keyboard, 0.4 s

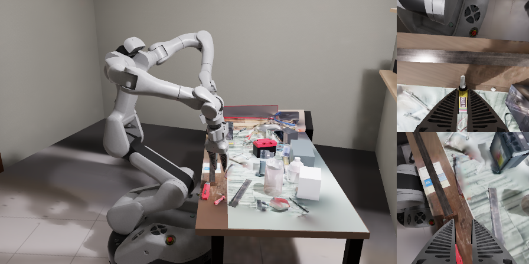R 100 719 1489, 12 95 28, 90 1 -44, 36. L 154 776 1966, 31 95 0, -1 0 100, 19. Camera 815, 0 34 94, 100 0 0

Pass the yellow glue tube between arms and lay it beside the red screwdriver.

R> d4 r10 w57 i1 q6 z8 L> a11 r13 s28 e13 x19
